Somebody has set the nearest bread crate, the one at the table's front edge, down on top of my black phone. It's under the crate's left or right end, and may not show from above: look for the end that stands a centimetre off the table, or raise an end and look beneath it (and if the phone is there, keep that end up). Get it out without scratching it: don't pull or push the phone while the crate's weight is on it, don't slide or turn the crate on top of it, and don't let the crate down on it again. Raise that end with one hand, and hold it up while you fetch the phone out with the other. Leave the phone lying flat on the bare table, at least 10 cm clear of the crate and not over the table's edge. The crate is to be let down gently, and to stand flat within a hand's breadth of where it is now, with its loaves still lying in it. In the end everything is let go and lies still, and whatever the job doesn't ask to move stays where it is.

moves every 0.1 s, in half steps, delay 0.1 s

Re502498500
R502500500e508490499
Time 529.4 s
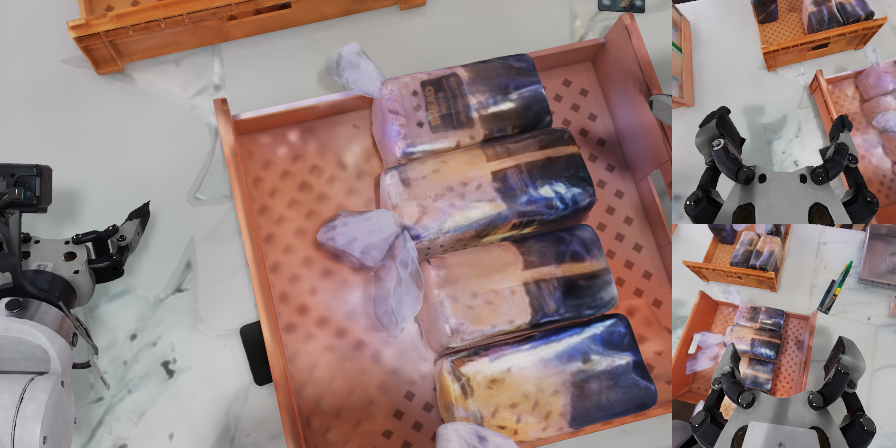C576 R582650325464560572590501544121e631651215 L439675303499554584600504499120e416662177

R506498499498500502500e517480497
R510498500e525468496
R514496502496502501500e531456497
R516496503493502503500e535444500
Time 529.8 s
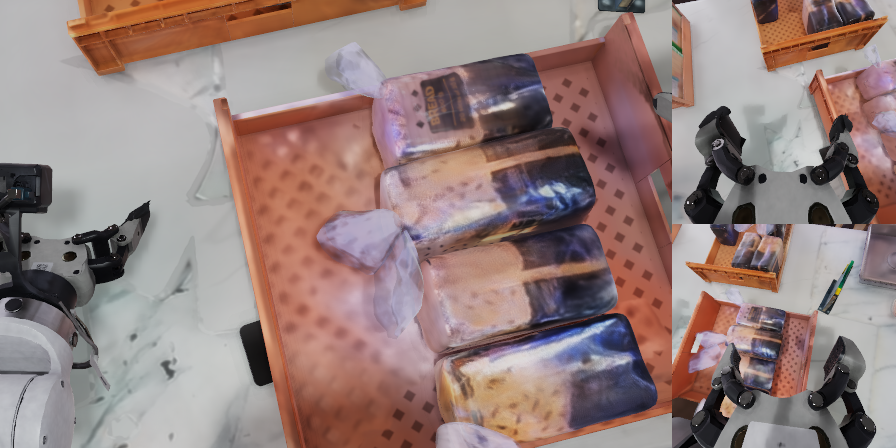C576 R583650325463560571590503544121e635646215 L439675303499554584600504499120e416662177

R515492505493502503500e536434500
R515490507492504501500e536422504
R511486508492504501500e535412510
R504482513492504501500e530404515
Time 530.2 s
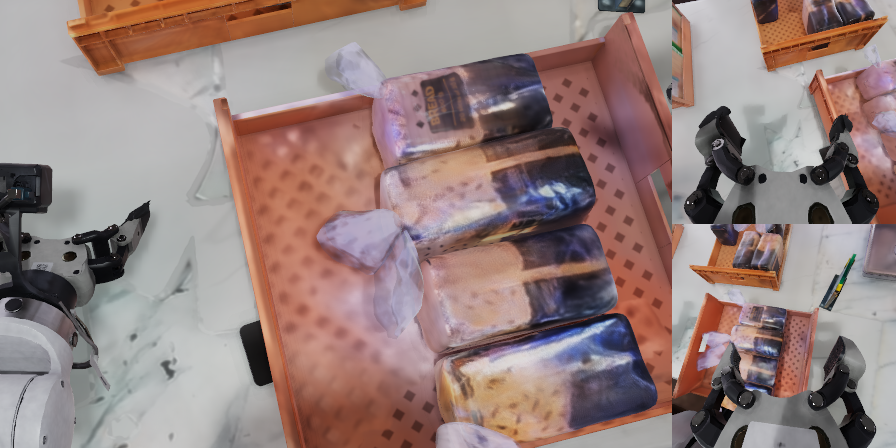C576 R584647326462562569590508542121e642632215 L439675303499554584600504499120e416662177

R497482516490504500500e522396524
R488480520490506500500e513390531
R480480525492506501500e501386539
R467484527490506498500e490386549
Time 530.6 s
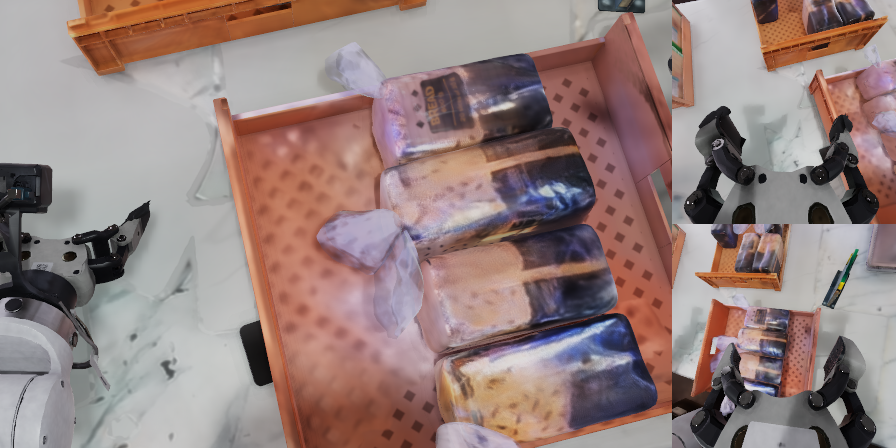C576 R582642329463565566591514538121e645612221 L439675303499554584600504499120e416662177

R452490530490506498500e473386560
R436494530490506498500e460392568
R424504528489506496500e444400576
R411514523489504496500e429410581
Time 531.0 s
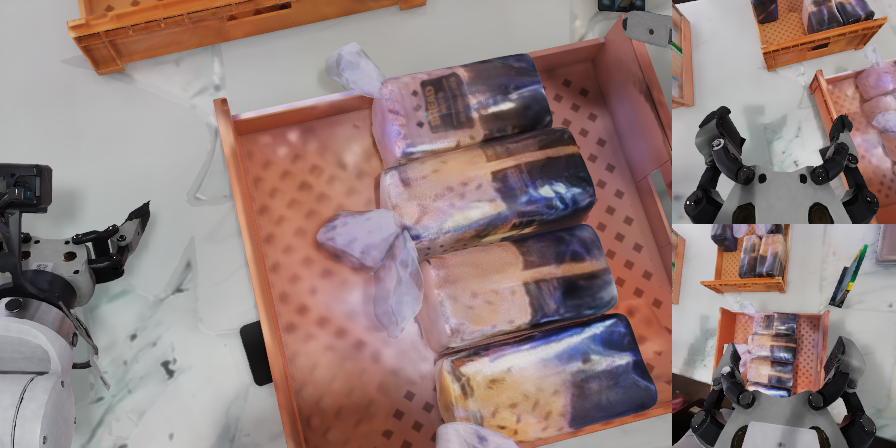C576 R571640335465570563593517532121e639590232 L439675303499554584600504499120e416662177

R398528517487504496500e416422585
R389540509487504494500e404436585
R378550499487504492500e392450585
R373564484485502491500e385464580
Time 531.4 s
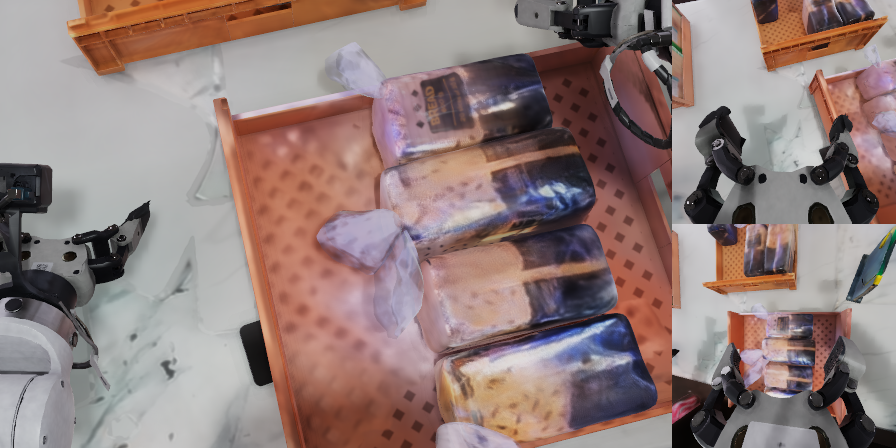C576 R550645338469576558595518526121e622575249 L439675303499554584600504499120e416662177

R369574470485500491500e380480575
R372582456486500489500e377494566
R376586440484500489500e377504556
R381590427484498489500e377514546
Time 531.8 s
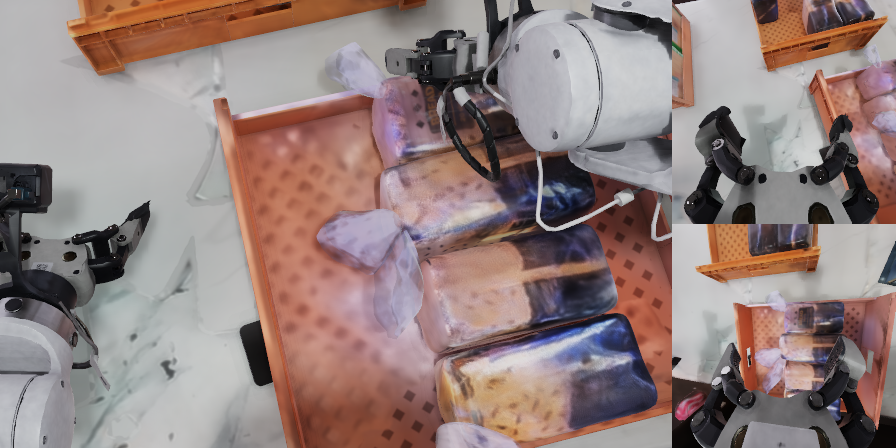C576 R524659332475583550596515522121e598570263 L439675303499554584600504499120e416662177

R391590416486496489500e382522537
R400588406484496489500e388528527
R411582402484496487500e395532519
R422572401488496488500e405534510
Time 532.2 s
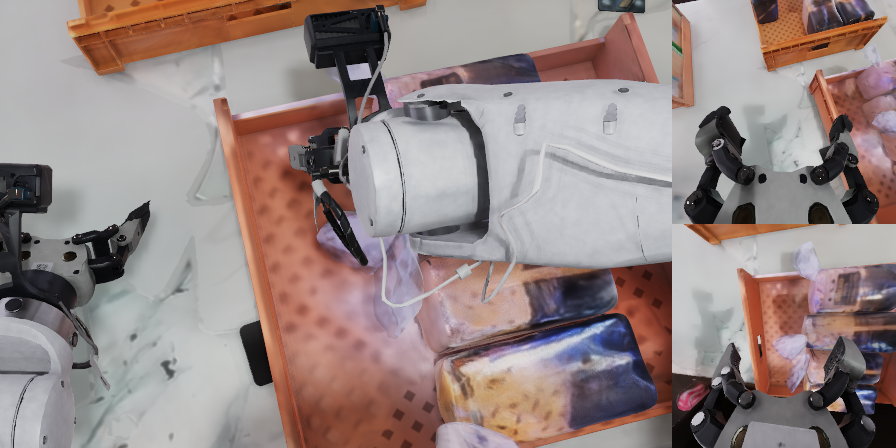C576 R503677315481590540597511522121e576574269 L439675303499554584600504499120e416662177

R434566401488496490500e416532504
R447558408487496492500e427530500
R459546422491496492500e440526496
R468534436493496493500e452522496
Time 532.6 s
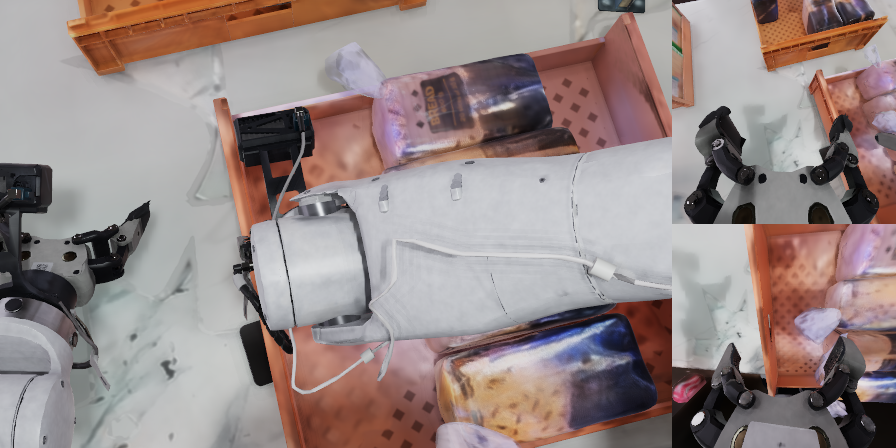C576 R491689296487594532597506523121e559580270 L439675303499554584600504499120e416662177

R478524452495496495500e466516496
R486514473e480510497
R494506489e490506498
hold
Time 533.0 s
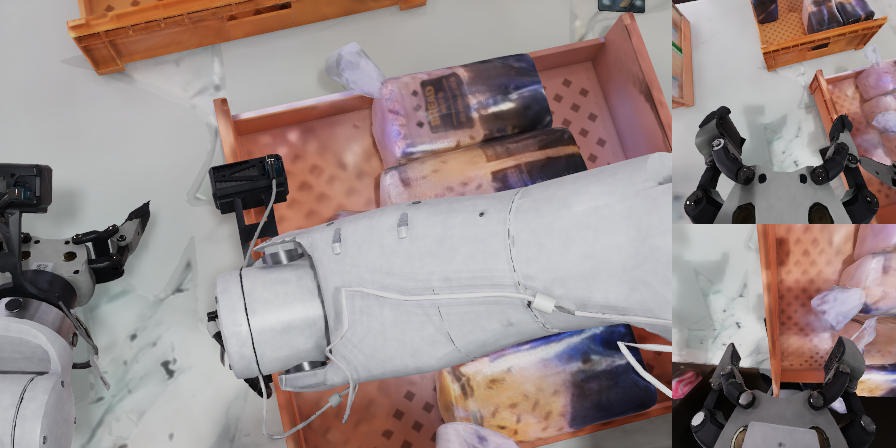C576 R487693288489595529597504525121e553583269 L439675303499554584600504499120e416662177

hold
hold
hold
R496508499500500498460 L503512492500510500483
R492514499500500500460 L507524485500520500483
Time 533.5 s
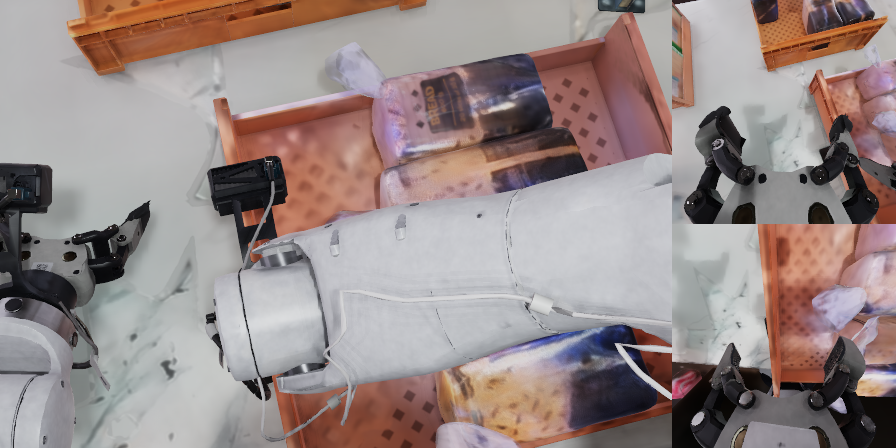C576 R487694287489595529597503525116e553583269 L439675303500554584600504497117e416661177

R490518498500500500460 L502542474500526502489
R490520498500500500460e470498487 L501550470499532504500
R486526498500500500467e464500486 L502556466497534504500
R486528500500500498480 L500556465497534504500
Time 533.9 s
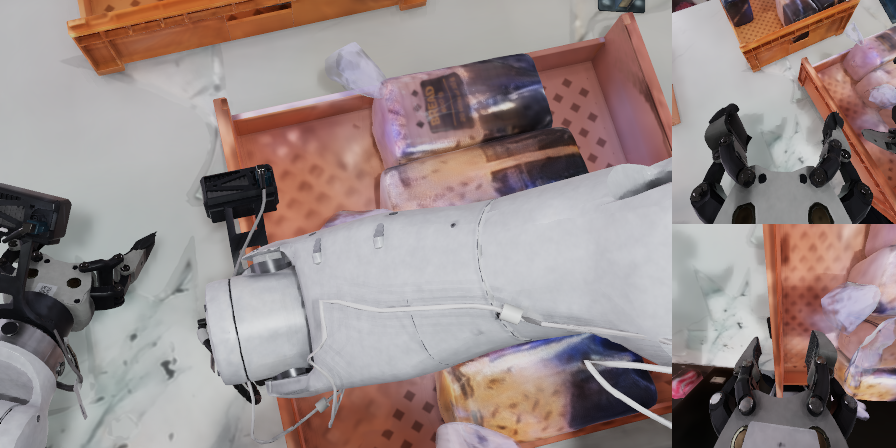C576 R484697286489595528597504525059e549585269 L442682298518553583597505475104e412657170

R486530500500500500494 L502556466497536504500
R487534496 L501554468499536504500
R488534498 L501552470500534502500
R488534498 L503554468498534502500
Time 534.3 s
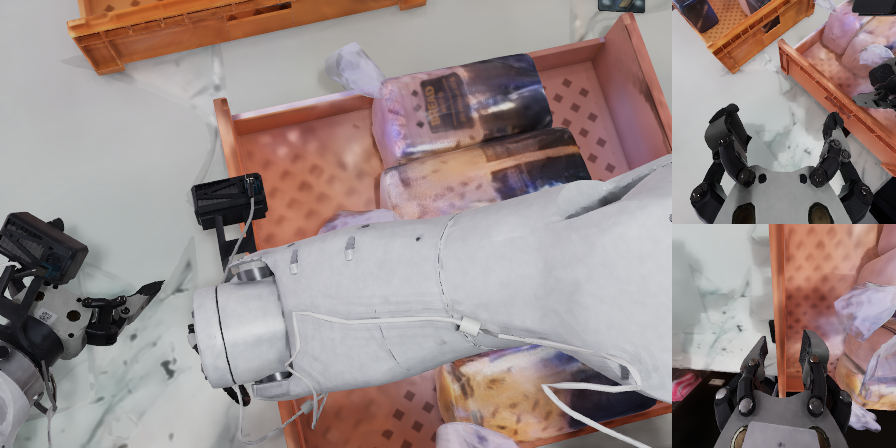C576 R481703286489595528597504525046e544589268 L444691292539553575587507450104e407651167

R492532497 L506556466497536504500
R494530497 L505552470499536504500
R496530499 L503552470500536502500
R496528501 L505550472500534502500
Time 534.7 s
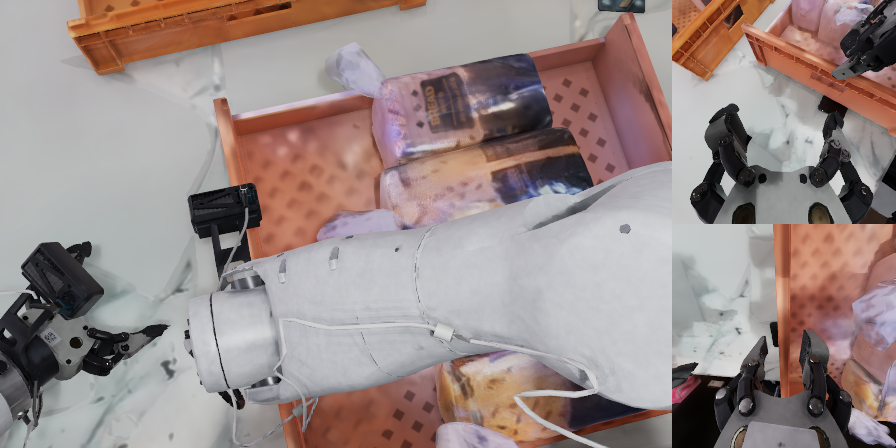C576 R479709286489595528597504525046e541594267 L446702285557554562570508429104e403648170

R498528500 L505550472500534502500
R498528500 L507548473500536502500e474480546
R500530500 L505550472500536502500e471476554
R500528500 L501552470499536506500
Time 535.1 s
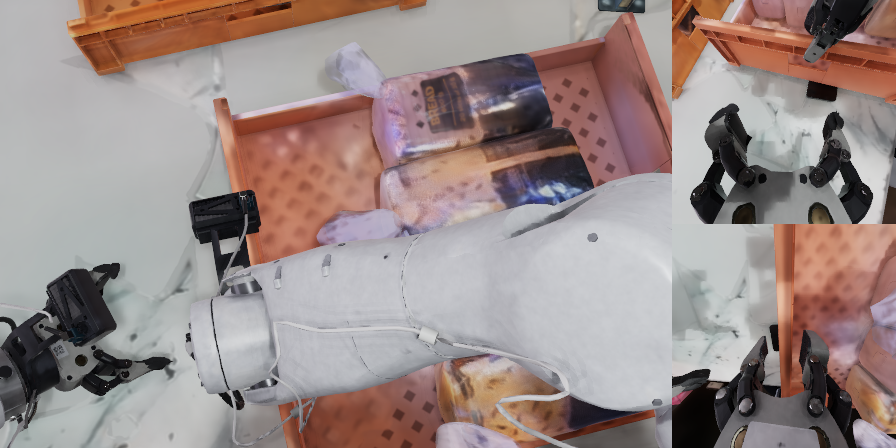C576 R479715285489595528597504525046e540598267 L448712278571554546549510413104e401647177

R502526500 L505548470499536504500
R502524500 L506540477500532500500
R502516502 L504528489500520500500e488484547
R500510500 L504524490500516502500e487480542
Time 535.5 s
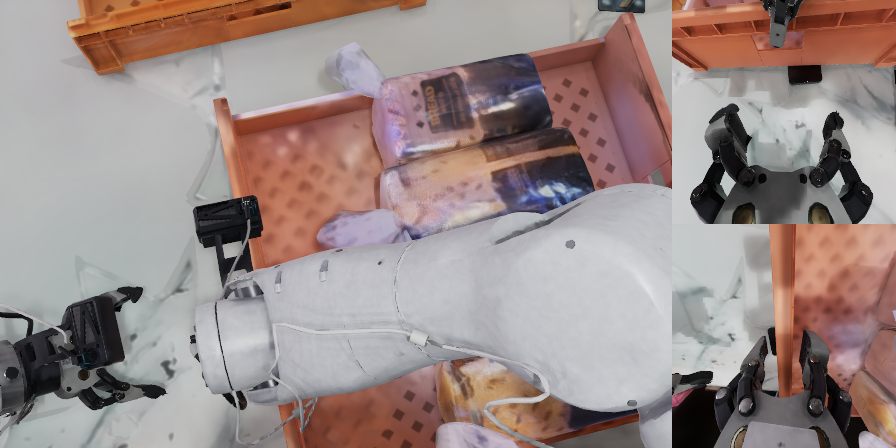C576 R479719285489595528597504525046e539602267 L449721272579555528527511404104e399646186

R500508502 L500522486499518504500
R500508500 L502522488500516502500
R500506500 L503516492500512500500
R500506500 L503514494500510500500e495488528
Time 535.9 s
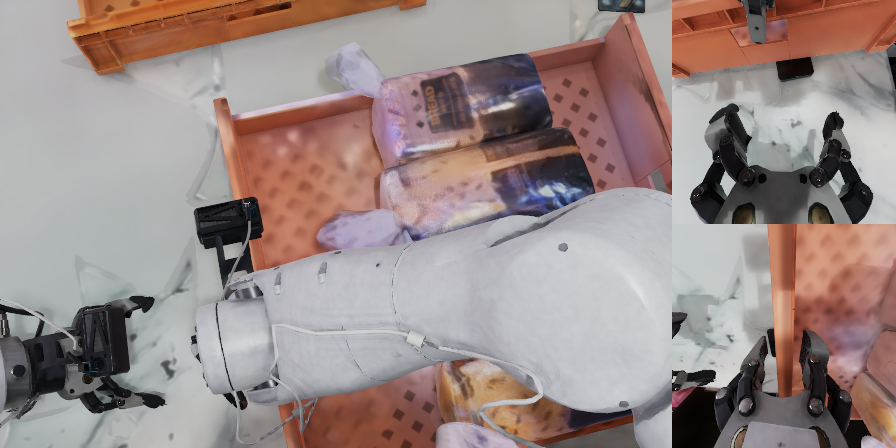C576 R479721285489595528597504525046e538603267 L450725269581556519515511402104e398644193

R502504502 L502506498e492484523
R502504502 L497508495500506502500
R500506500 L497510495500508502500
R500506500 L501512494500508502500
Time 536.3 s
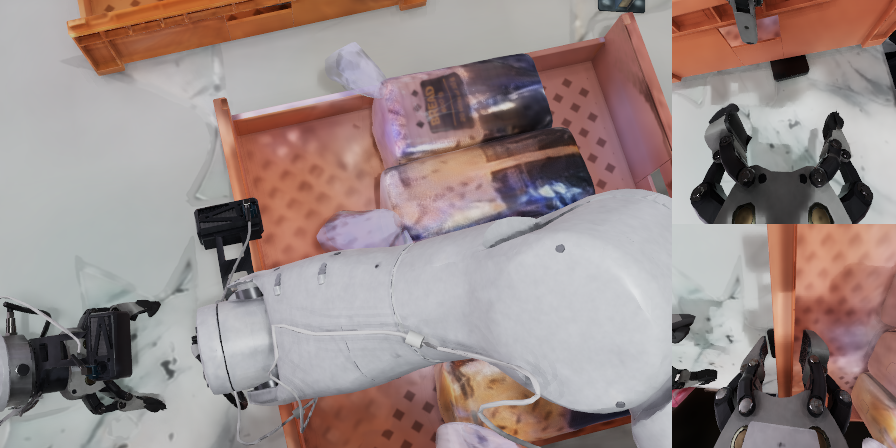C576 R479721286489595528597504525046e538604267 L450727268581556514510511401104e397643197

R500506500 L505508497500508500500
R502504502 L502506498e497492516
Le496490511
hold
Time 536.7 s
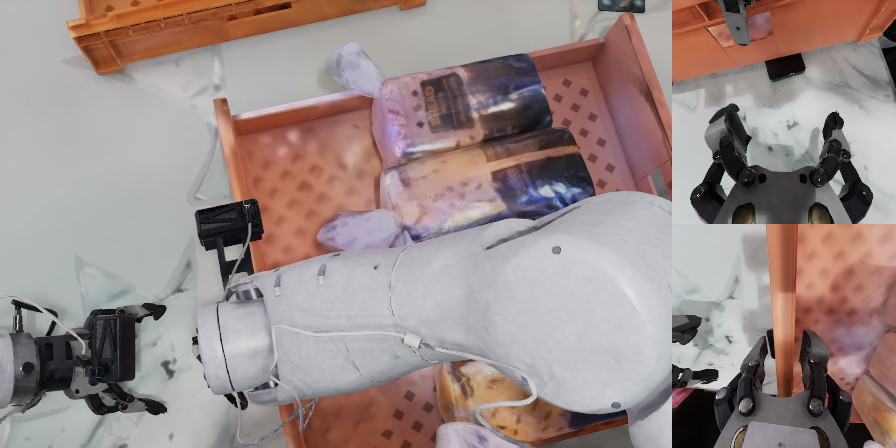C576 R479722285489595528597504525046e538604267 L451728267582556511506510401104e398643199

L496500499
hold
hold
hold
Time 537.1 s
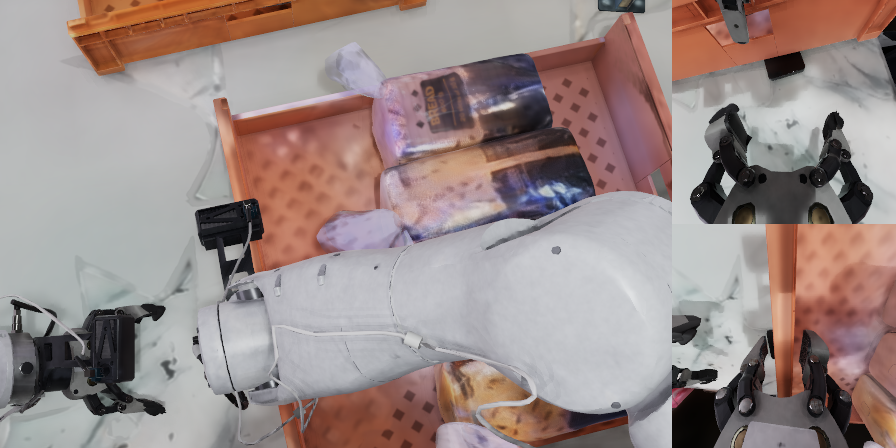C576 R479722286489595528597504525046e538604267 L451729267582556511506510401104e397642200

hold
R500500500500500500460
R500500500500500500460
R500500500500500500466
R498500500500500500484
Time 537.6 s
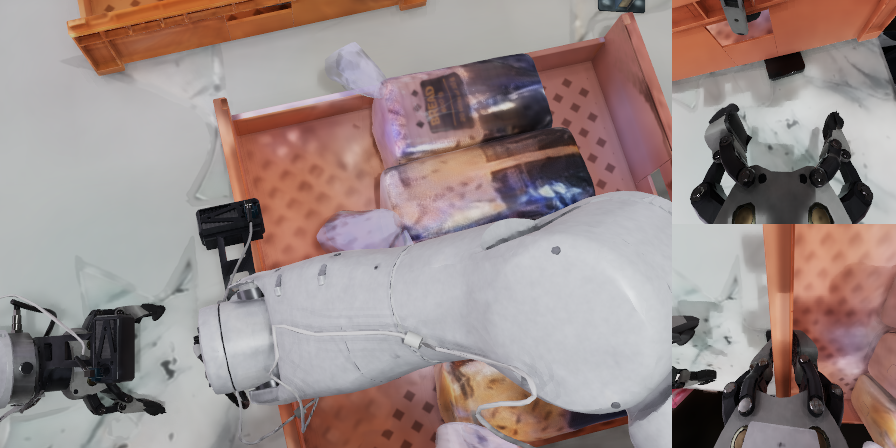C576 R479722286489595529597503525017e538604267 L451728267582556511506510401104e397642200

R498500500500500500484
R498500500500500500484
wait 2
R498496500
R498492500
R500484500499500504490
R502476500
R501462506499502508490
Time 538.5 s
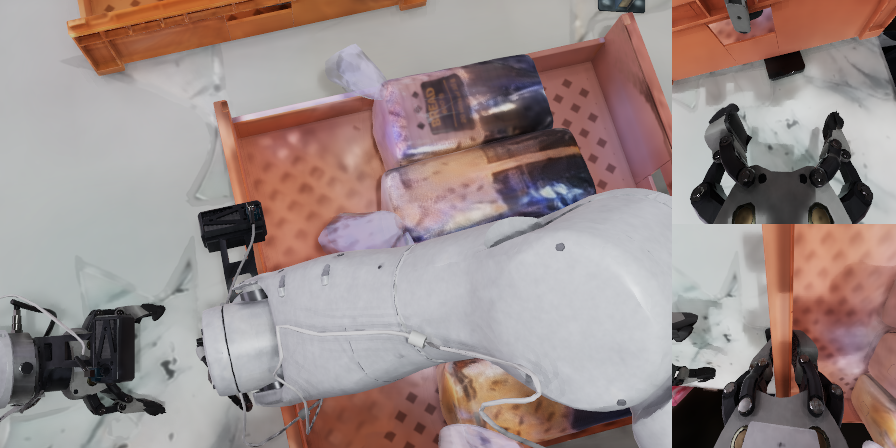C576 R480722285489596527597504525018e539603267 L451728267582556511506510401104e397642200

R500452510500502510490
R502444513500502510490
R504438513500502512490
R508430514500502514490
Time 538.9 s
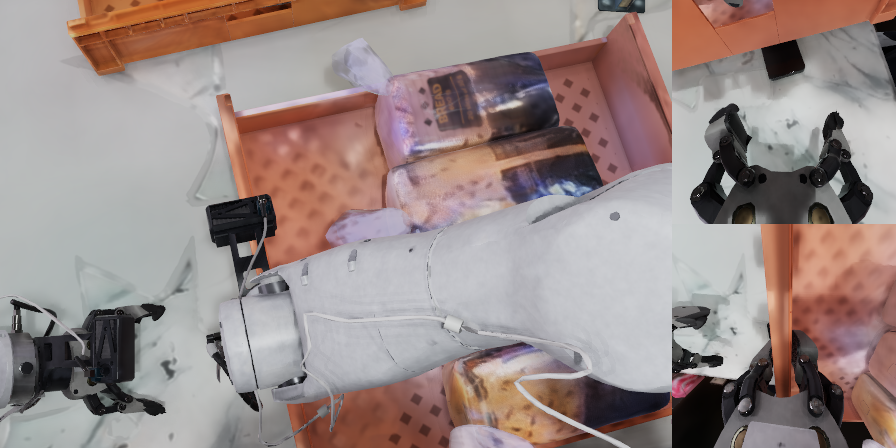C576 R482715284484595526596510525018e545597269 L451728267582556511506510401104e397642200

R509424516499502516490
R515416517499502516490
R517412517499502518490
R523406518499502520490
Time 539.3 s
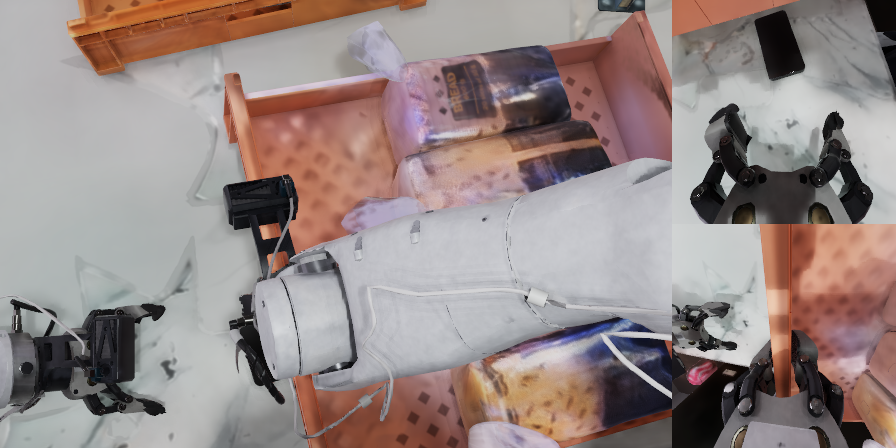C576 R485702285474594523595520525018e556587271 L451728267582556511506510401104e397642200

R527404519499502520490
R531402522499502520490
R533404522499502520490
R535408522499502520490
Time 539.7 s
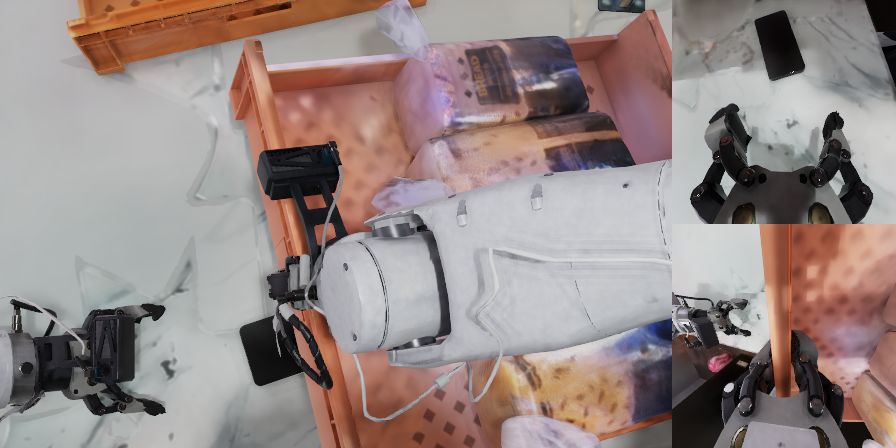C576 R491686287462590520591533524018e572576270 L451728267582556511506510401104e397642200

R537414523499502518490
R531428520499502516490
R527438519502502514490e571484476
R517454517502502511490
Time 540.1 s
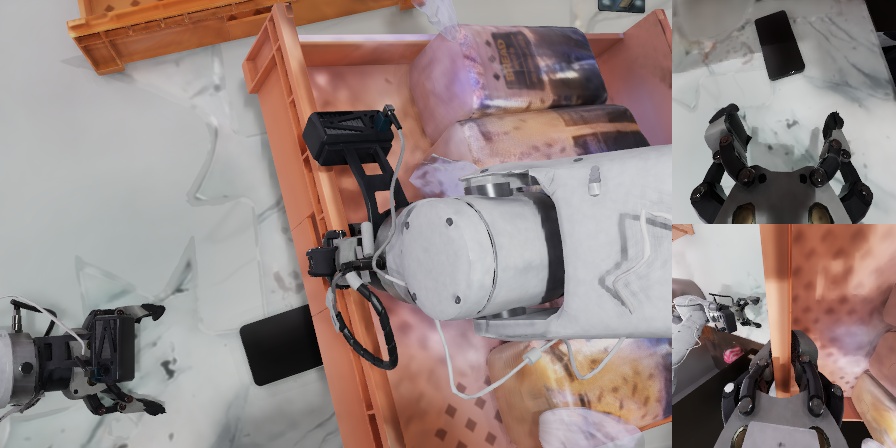C576 R498672288453586517587543523018e588569266 L451728267582556511506510401104e397642200

R512466514501504506490
R504478511
R500484510
R496488510
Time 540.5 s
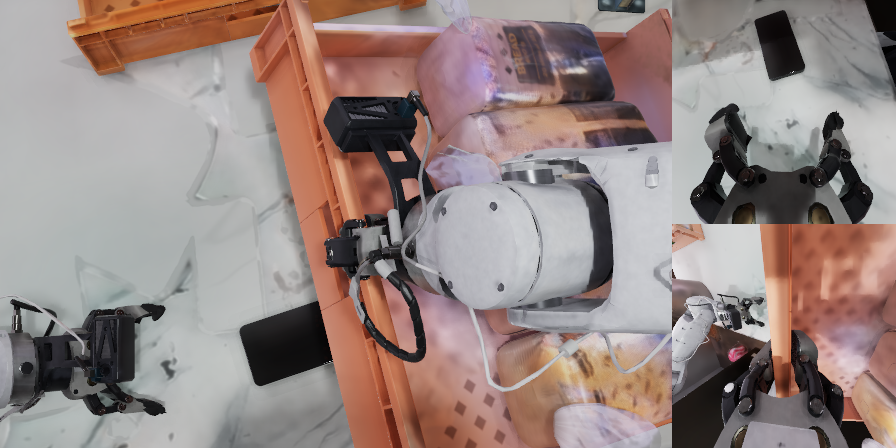C576 R501669289450585517586546522018e594569263 L451728267582556511506510401104e397642200

R496488510
R496488510
R496488510
R496488510
R497490508
R497492506
